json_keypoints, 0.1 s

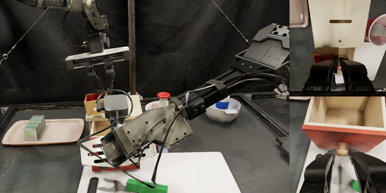R -7 74 55, 76 9 -64, 12 -99 0, 23. L 98 89 172, -5 -16 -99, -2 -99 16, 4. Camera -585 74 441, 92 -11 -37, -12 -99 0
{"right": {"points": [-98.2, 63.1, 132.0, -9.5, 95.4, 54.7, -4.5, 52.2, 54.7]}, "left": {"points": [103.5, 107.6, 290.4, 97.6, 76.9, 173.9, 98.0, 100.9, 170.1]}}

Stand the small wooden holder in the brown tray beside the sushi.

{"right": {"points": [-90.9, 62.6, 133.1, -1.5, 87.4, 55.5, 1.8, 58.7, 55.5]}, "left": {"points": [131.1, 132.3, 296.1, 125.9, 103.0, 179.4, 125.9, 122.7, 176.1]}}
